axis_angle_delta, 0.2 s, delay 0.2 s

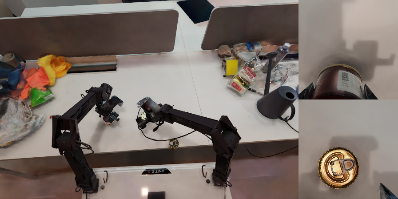R 317 18 67, 40 25 -88, 54 -84 1, 87. L 332 239 45, -1 0 -100, -66 -75 0, 52. Camera -89 20 911, 52 -1 -85, -5 -100 -2

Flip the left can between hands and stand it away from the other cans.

right position: 0.6 0.5 -1.1; rotation: 0.95 -0.31 -0.06 0.4; gripper: 8.8
left position: 0.0 0.0 -1.5; rotation: 0.27 0.95 0.15 0.3; gripper: 3.7
